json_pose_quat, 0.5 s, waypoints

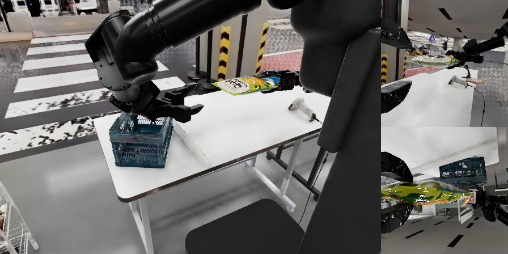R 396 -169 235, 43 90 -9, 11 5 99, 41. L 366 150 247, 23 -96 -12, -16 9 -98, 63. Camera -361 584 660, 74 -39 -55, -47 -88 1
{"right": {"position": [0.396, -0.169, 0.235], "rotation": [0.126, 0.191, 0.713, 0.663], "gripper": 0.041}, "left": {"position": [0.366, 0.150, 0.247], "rotation": [0.035, -0.138, 0.736, -0.661], "gripper": 0.063}}

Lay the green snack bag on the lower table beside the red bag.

{"right": {"position": [0.383, -0.335, 0.223], "rotation": [0.303, 0.403, 0.660, 0.557], "gripper": 0.035}, "left": {"position": [0.375, 0.298, 0.253], "rotation": [0.044, -0.329, 0.823, -0.462], "gripper": 0.064}}
